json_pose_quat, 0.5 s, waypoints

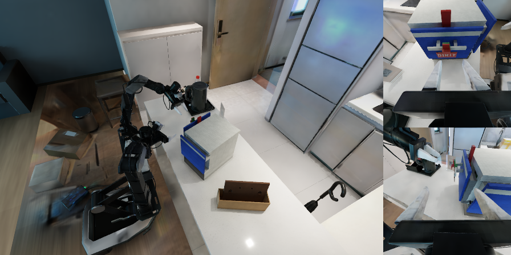R 247 -52 260, 88 44 -18, 44 -90 0, 101. L 395 85 265, 30 -87 -40, -95 -31 -2, 50. Camera 87 -825 1055, 27 66 -70, 93 -38 0
{"right": {"position": [0.247, -0.052, 0.260], "rotation": [0.145, -0.748, -0.175, -0.624], "gripper": 0.101}, "left": {"position": [0.395, 0.085, 0.265], "rotation": [0.313, 0.674, -0.495, 0.450], "gripper": 0.050}}

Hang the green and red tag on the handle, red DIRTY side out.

{"right": {"position": [0.247, -0.052, 0.261], "rotation": [0.145, -0.748, -0.175, -0.623]}, "left": {"position": [0.385, 0.099, 0.265], "rotation": [0.318, 0.678, -0.491, 0.445]}}
